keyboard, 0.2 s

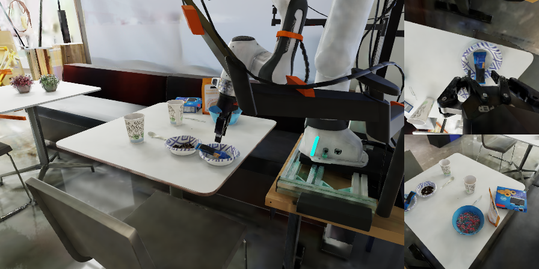R 65 373 887, -17 98 8, -32 2 -95, 64. Camera 464, 0 38 93, 100 0 0

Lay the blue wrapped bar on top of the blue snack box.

> x1
